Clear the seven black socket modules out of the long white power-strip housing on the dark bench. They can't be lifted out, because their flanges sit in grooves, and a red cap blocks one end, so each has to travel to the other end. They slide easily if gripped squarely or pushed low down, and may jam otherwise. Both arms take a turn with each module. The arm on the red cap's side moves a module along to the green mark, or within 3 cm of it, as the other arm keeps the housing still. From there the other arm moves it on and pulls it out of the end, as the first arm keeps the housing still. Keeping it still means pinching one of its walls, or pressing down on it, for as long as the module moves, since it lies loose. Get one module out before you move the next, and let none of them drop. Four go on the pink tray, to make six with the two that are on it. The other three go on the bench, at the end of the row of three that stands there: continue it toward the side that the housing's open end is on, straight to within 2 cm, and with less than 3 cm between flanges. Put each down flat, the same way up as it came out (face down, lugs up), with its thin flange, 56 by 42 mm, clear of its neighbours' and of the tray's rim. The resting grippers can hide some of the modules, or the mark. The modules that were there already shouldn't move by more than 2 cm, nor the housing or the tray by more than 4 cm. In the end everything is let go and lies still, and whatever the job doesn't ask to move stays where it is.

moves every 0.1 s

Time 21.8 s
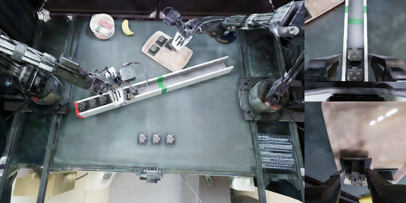C573 R523694383461587530441501419031 L480685319554582518468500595054

R501508495
R503512496
R505511497
R505508497
R505506496
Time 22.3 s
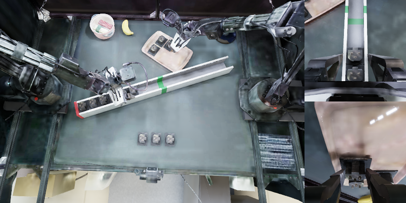C573 R522696383460586530441501419031 L480685319554582518468500595054

R505505496
R505505496
R504504497
R503503498
R501501500
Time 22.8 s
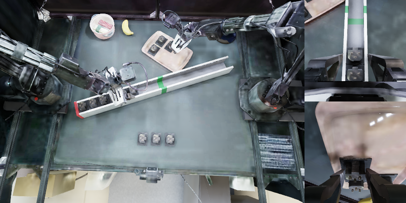C573 R524697382461587530441501419031 L480685319554582518468500595054

R500500499
hold
R500501500
R501502499
R501502499499500500518
R500502498499500500518
R501502499500500500513
R501502500
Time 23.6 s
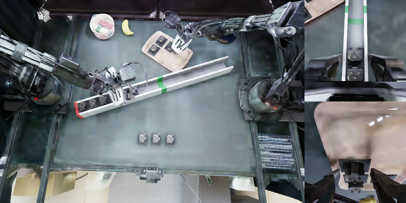C573 R524697381461587529441501419048 L480685319554582518468500595054

hold
hold
hold
R500490500
R500479500
R499462498500492500500
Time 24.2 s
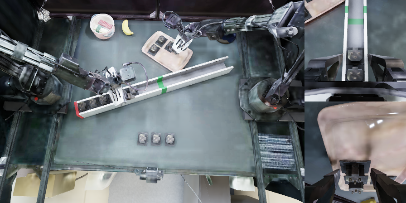C573 R525696380462588528443501418048 L480685319554582518468500595054

R498448496501484502500
R501454483501477503486
R508467473500475504486
R512481461499473503491
R516491456498472502500
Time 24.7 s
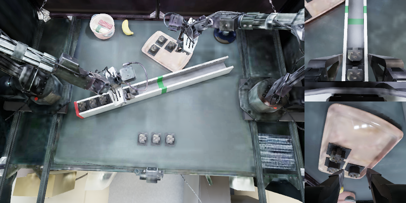C573 R527683368453588511481503402034 L480685319554582518468500595054

R517493454498472501500
R518495452498471501500
R516496452498471501500
R515497453498472501500
R510507465498480500500
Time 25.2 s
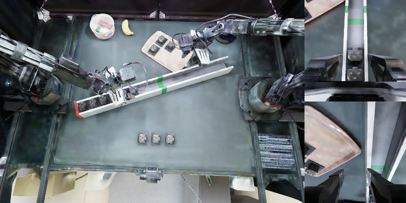C573 R534682349453588489526502403034 L480685319554582518468500595054

R506517477498488500500
R503522490498495500500
R501524495
R500516497
R501508498
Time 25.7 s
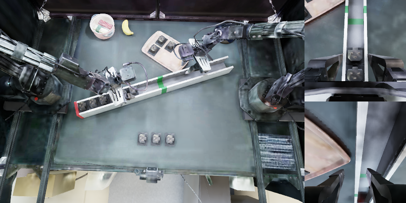C573 R535689345454587485533501406034 L480685319554582518468500595054

R501503498
R501503498
R500502498
R500502498
R500501499
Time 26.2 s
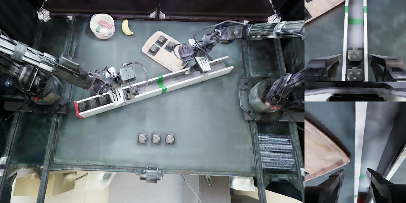C573 R535690345454587484533501406034 L480685319554582518468500595054

R501501499
hold
hold
hold
R500500500500500500465 L500500500500500501469
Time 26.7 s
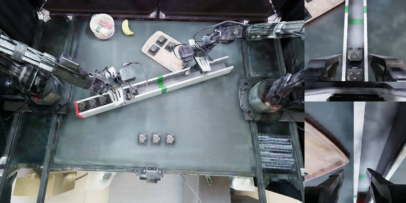C573 R535690345454587484533500406027 L480685319554582518468500595048

R500500500500500500466 L500500500500500500469
R500500500500500500479 L500500501500500500481
R500500500500500500493 L501500500500500500492
R500500501500500500493 L500500500500500500492
R500500500500500500493 L500500500500500500492
L508499503
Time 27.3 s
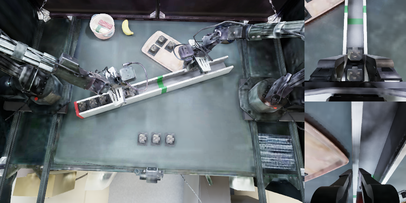C573 R535690344454587484533500406008 L480685319554582518468500595032

L515499505
L528500511
L539498515
L547498518
L551498519
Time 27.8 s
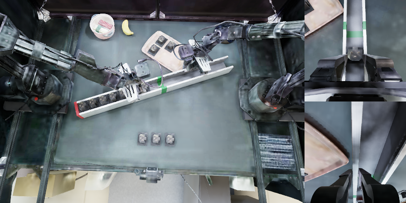C573 R535690344454587484533500406008 L492685323553583518470499595032

L550498520
L549498519
L538498515
L529497512
L516498507
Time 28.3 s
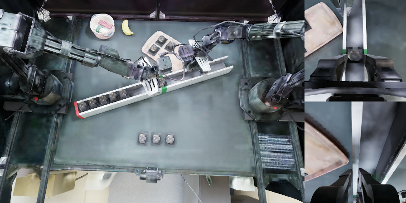C573 R535690344454587484533500406008 L510685329553583518469499595032

L507498505
R500500500500500500519 L503497503500499499519
R500500500500500500519 L502498502500499499519
R500500500500500500514 L502497503500499499512
L502497502
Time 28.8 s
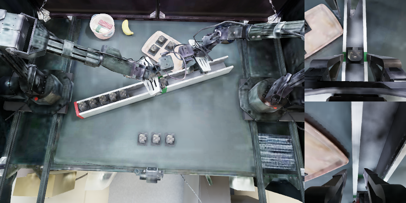C573 R535690344454587484533500406025 L512685329554582518469499595049

L501498502
L500499502
L500499502
R497491496500500500528 L491499498
R496482492500500500528 L482499495
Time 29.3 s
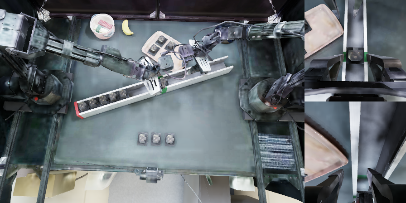C573 R535690344455588484533499405036 L512685330554582519468500595049

R483481479501499501516 L464500492
R470484468 L451500491
R454490467502498502500 L448502493500503500479
R445494472 L447505498500503500479
R449496483 L462514499500502501488
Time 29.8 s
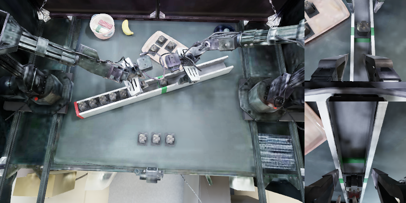C573 R520686332455588483533499406052 L493686329555582518468501595029

R458497489 L474521499
R474496495 L485518500
R486495500 L491512500
R492495502 L492509500
R493494502 L493508500
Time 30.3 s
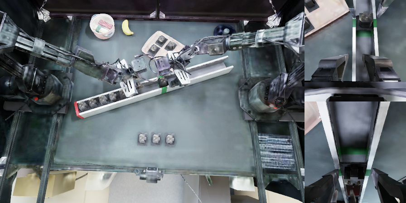C573 R513687329455588484534500406052 L490688329556581518469501595029

R494495501 L492508500
R494495501 L492508500
R496496501 L494507500
R498497501 L497504500
R498498500 L499502500
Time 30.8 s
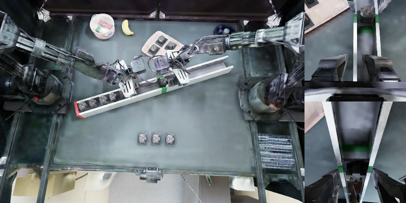C573 R512686330454587484533501406052 L488690329554582518469500595029

R499498500
hold
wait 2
R500499500500500500472 L500500500500500499471
R500500500500500500472 L500500500500500500471
R500500500500500500482 L500500500500500500485
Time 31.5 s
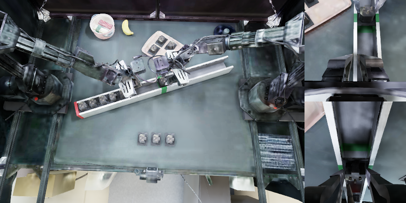C573 R512686330454587484533501406032 L488691329554582518468500595008

R500500500500500500493 L500500500500500500492
R500500500500500500493 L501499500501500500492
R500500500500500500493 L500500501501500500492
R508500503
R517500506
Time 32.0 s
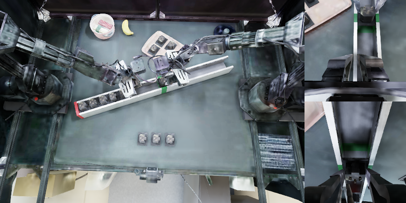C573 R512685330454587484534501406032 L488691329554582518468500595008

R537501512
R551500519
R561501522
R565501523
R568501523498502499490
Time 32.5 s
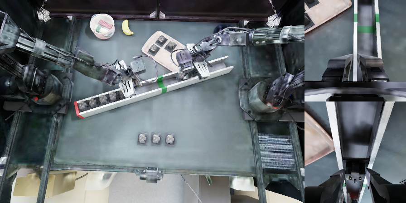C573 R534685337454587484535502407031 L488690329554582518468500595008

R568501522498502499490
R568502522498503499490
R567502521498503500490
R567502520498503500490
R568503520498503499490
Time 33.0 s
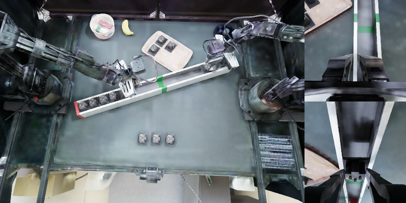C573 R563684347454587485535502406031 L488690329554582519468500595008

R568503519498502499490
R567503518497502499490
R564503516497502500490
R561503514496502500490
R547503510496502500490
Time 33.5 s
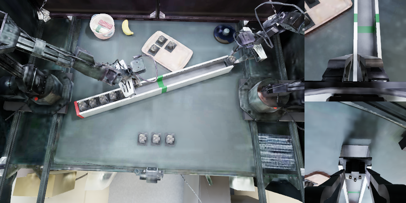C573 R590684356454588485534502406031 L488690330554582519468500595008

R533503506496501500490
R517502501497500500490
R507502498
R500497505
R495491513
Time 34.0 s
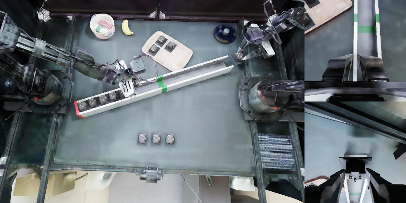C573 R596683360454588486533502406031 L488690329554582518468500595008

R485484522497505501490 L500500499500500500527
R477480528497510501490 L500500499500500500527
R457488518497515501490 L500500499500500500520
R442497507498519501490
R429505499499521501490 L500493499500500500521
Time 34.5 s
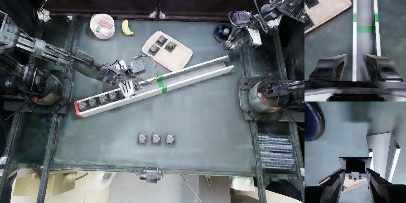C573 R580677370452588496510501401031 L487691329554582518468499595038

R424507496499523502490 L501487498499500500521
R424511493499524501490 L502481494499499499512
R424513492499524500490 L506476489
R425512495500523500490 L504481481
R423510498501523500490 L501487477
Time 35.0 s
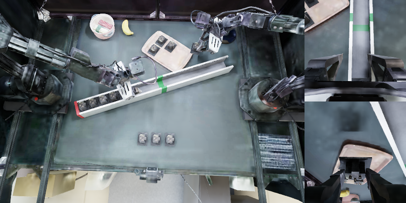C573 R546680369453587514470499405031 L486687325552583518468500595054

R423509500501523500490 L488492479
R423509499502522499490 L476495483
R433513500503516499490 L467497487
R443518501504511498490 L464498487
R465528503504505499490 L469499490
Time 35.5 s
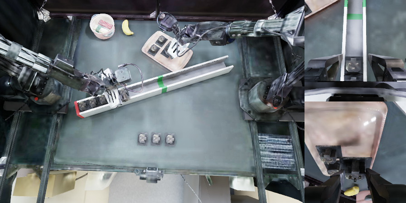C573 R517686368460587528441499419031 L474685317554583518468501595054

R482536503503501499490 L477500493
R493531504 L488500497
R498523503 L495500500
R500512502
R503508501
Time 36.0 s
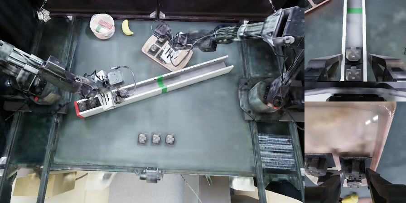C573 R513695369460587530441500419031 L470686316554582518468500595054

R504505500
R504504500
R504505500
R504504500
R504504499
R503503499
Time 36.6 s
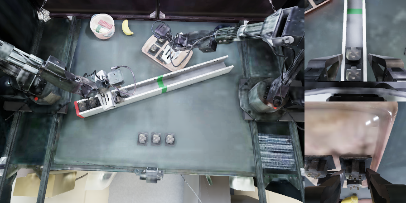C573 R513696369460587530441501419031 L470685316554582518468500595054

R502501500
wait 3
R500501502
R500504502
R501504502500501500518
R500502502500501500518
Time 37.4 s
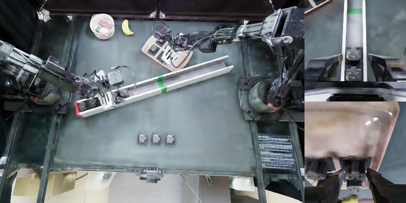C573 R513697369460587530441501419040 L470685316554582518468500595054

R501502501500500499513
hold
hold
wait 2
R500489502
R499478502
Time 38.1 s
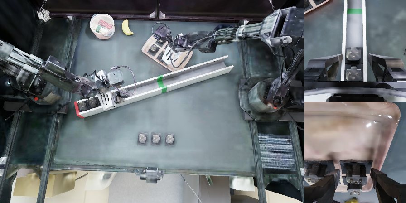C573 R514698368462588529442502419048 L470685316554582518468500595054

R499462501500493502500
R497449500501485503500
R507456492500479504486
R515466482499475504486
R524481473498473503491
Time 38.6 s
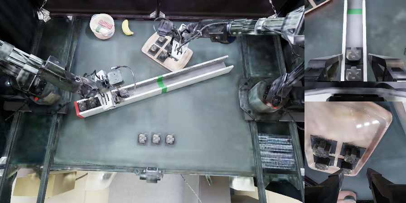C573 R517685365456588519467503406036 L470685316554582518468500595054

R528490468497473502500
R529493467497473502500
R530495467497472501500
R530496467498472501500
R529497468498473501500
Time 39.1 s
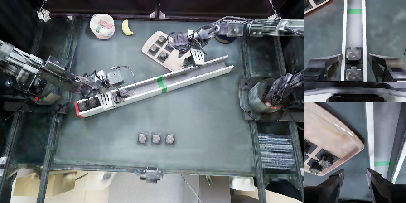C573 R530682350452588493520503402034 L470685316554582518468500595054

R521507476497481500500
R514519484497489500500
R507523493498496500500
R503526496
R502517499
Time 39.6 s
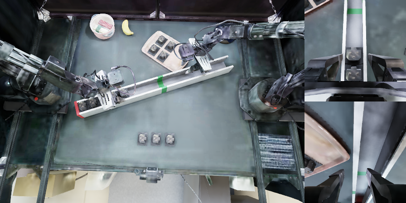C573 R534688345454587485535502406034 L470685316554582518468500595054

R502510499
R502504498
R502503498
R502503499
R502503499
R501503499
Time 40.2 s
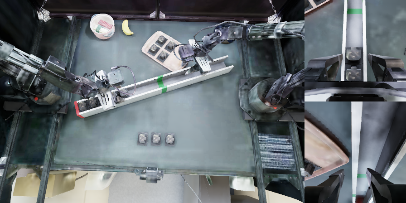C573 R535690345454587484534501406034 L470685316554582518468500595054

R501502499
hold
hold
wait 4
R500500500500500500466 L500500500500500500468
R500500500500500500466 L500499500500500500468
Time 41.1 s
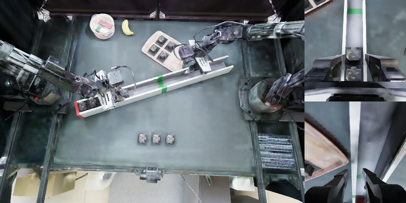C573 R535690344454587484533500406014 L470685316554582518468500595037

R500499500500500500479 L500500499500501500481
R501500500500500500493 L500500500500500500492
R500500500500500500493 L500500500500500500492
R500500500500500500493 L500500500500500500492
L508499502
L515498505
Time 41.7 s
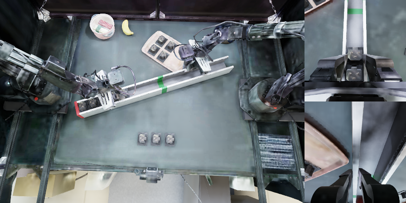C573 R535690344454587484533500406008 L470685316554582518468500595032

L530498511
L542497514
L550497518
L553496519
L555496519
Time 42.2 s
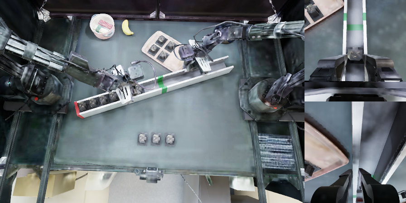C573 R535690344454587484533500406008 L488686322553583518469499595032

L556496520
L554496519
L552496518
L541495515
L532495511
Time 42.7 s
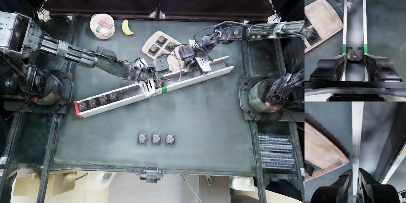C573 R535690344454587484533500406008 L508686329553583518469499595032

L519494507
L510495504
R500500500500500500519 L505494503500500499519
R501500500500500500519 L504494502500500499519
R500500500500500500514 L505493502500499498513
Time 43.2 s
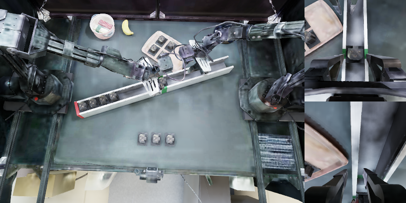C573 R535690344454587484533500406024 L511687329552584518469499595049

L506491502
L505493502
L503494502
L502496502
R497490496500500500528 L493496497
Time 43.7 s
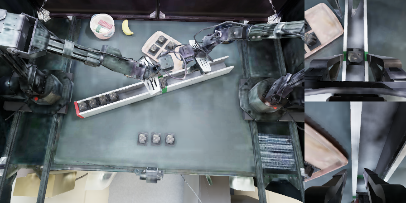C573 R535690344454587484533500406031 L512686330553583518468500595049

R495481492500500500528 L483497493
R482480479500499501516 L464500490
R470484467 L451502489
R455491466 L447505492500502501478
R445495472 L448508497501503501478
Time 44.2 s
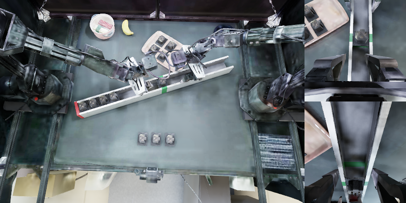C573 R525686334455588483533499406052 L496685329555582519467501594035

R450498482 L462517498500502501488
R459498487 L475523497
R475497493 L485519498
R487497499 L489513498501502503500
R492496501 L491511499501501504500
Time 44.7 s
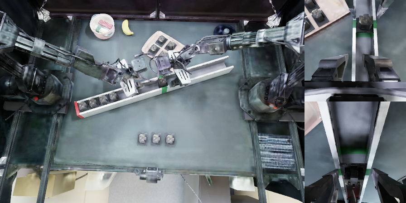C573 R514686330455588483534499406052 L490688329556581518468501595028

R494496501 L492510499501501503500
R495497500 L492510499501501503500
R495496500 L492510498500500503500
R496497500 L494508498
R498499500 L496506498
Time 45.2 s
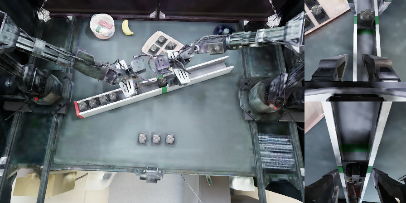C573 R512686330454587484533500406052 L488690329554582518468500595028

R499500500 L498503499
hold
hold
hold
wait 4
R500499499500500500472 L500499499500500500471
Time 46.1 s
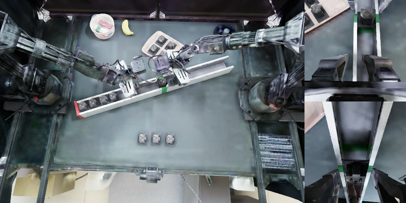C573 R512686330454587484533500406047 L488690329554582518468500595021

R500499499500500500472 L500500499500500501471
R500499500500500500483 L501499500500501500485
R500500500500500500493 L501499500500501500493
R501500500500500500493 L501499500500501500493
R500499500500501500493 L501499500500501499493
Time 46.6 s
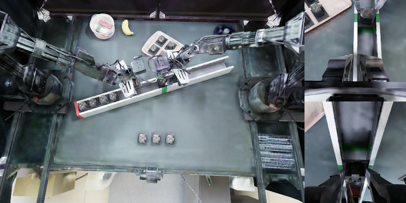C573 R512686330454587484533500406032 L488690329554582518468500595008

R509499503
R517500506
R536500512
R551500519
R562501523
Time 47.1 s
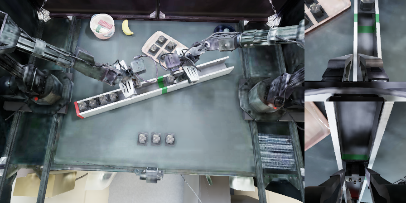C573 R524685333454587484535501406032 L488690329554582518468500595008

R566501525
R567501524
R568501523
R568501523
R568502523499503499490
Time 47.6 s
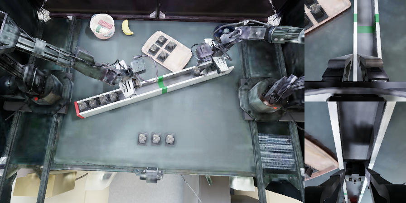C573 R552685343454587484535502406032 L488690329554582518469500595008

R567502522
R567502522
R567502520498502500490
R567503519497502500490
R565504517497502499490
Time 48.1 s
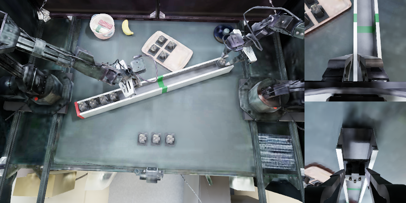C573 R581684353454588485535502406031 L488690329554582518468501595008

R562503515497502499490
R547503511496502500490
R534502508497501500490
R517502503
R507502499
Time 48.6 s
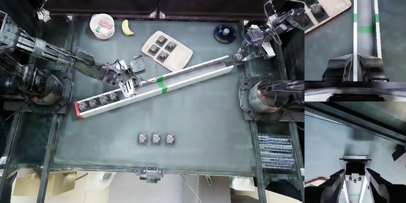C573 R597685358455588485534502406031 L488690329554582518468500595008

R499495507497500501490
R494488516497501501490
R482482525497509501490 L500500499500500501527
R470480529497516501490 L500500499500500501527
R449491520498524502490 L501499500500500500519
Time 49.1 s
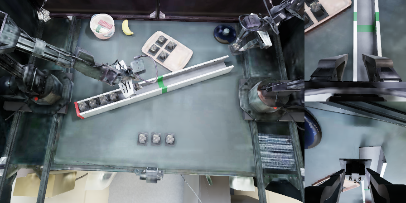C573 R591678368453588491519500402031 L487691329553583518468500595032

R433502510499529502490 L502499501
R422508503500532501490 L502492500500499499522
R420512498499533501490 L502485499500499499522
R421513498499532501490 L503480494500500499512
R424515500500532500490 L505477488
